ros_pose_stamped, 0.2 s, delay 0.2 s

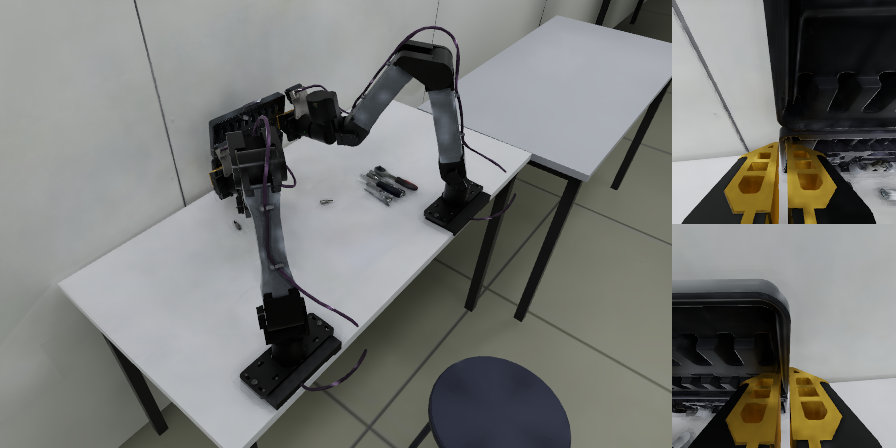R 461 -141 170, 99 -6 -15, -6 -100 -1, 4. L 482 83 97, 98 -7 -20, -7 -100 -2, 4. Camera -422 658 854, 48 -56 -67, -75 -66 0
right_pose: {position: {x: 0.4608, y: -0.1405, z: 0.1696}, orientation: {x: 0.758, y: -0.026, z: 0.651, w: 0.014}}
right_gripper: {position: 0.0041}
left_pose: {position: {x: 0.4824, y: 0.0827, z: 0.0967}, orientation: {x: 0.773, y: -0.032, z: 0.633, w: 0.016}}
left_gripper: {position: 0.0040}

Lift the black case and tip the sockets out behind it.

right_pose: {position: {x: 0.4337, y: -0.1298, z: 0.2143}, orientation: {x: 0.643, y: -0.004, z: 0.766, w: 0.011}}
right_gripper: {position: 0.0000}
left_pose: {position: {x: 0.4724, y: 0.0938, z: 0.1466}, orientation: {x: 0.652, y: -0.004, z: 0.758, w: 0.001}}
left_gripper: {position: 0.0000}
